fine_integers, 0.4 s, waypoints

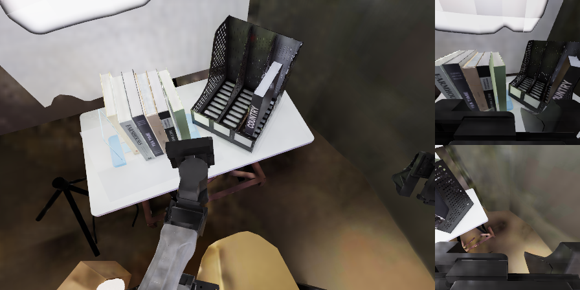R 337 -247 219, 75 -1 -66, -1 -100 0, 73. L 366 295 153, 92 32 -21, 33 -95 0, 62. Camera 93 168 744, 44 8 -90, 19 -98 0
33724,-24747,21860,28620,-111,12893,7335,36599,29454,15262,-22588,-3790,-18320,6188

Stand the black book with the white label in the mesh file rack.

33723,-24747,21858,28626,-110,12876,7335,36337,34495,13581,-21538,-5557,-17534,6175
